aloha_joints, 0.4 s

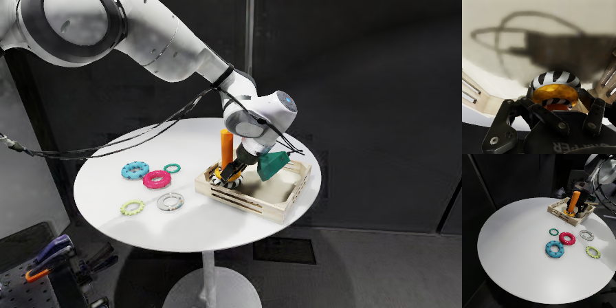R joints 4 56 -12 -79 48 117 -128, 696 46 33, -6 51 -86, -99 -12 0, 88. Camera 189 -478 520, 61 63 -48, 72 -69 0
[0.072, 0.971, -0.214, -1.376, 0.839, 2.040, -2.241, 1.00]

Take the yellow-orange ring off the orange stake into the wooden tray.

[0.077, 0.964, -0.217, -1.385, 0.834, 2.042, -2.232, 1.00]
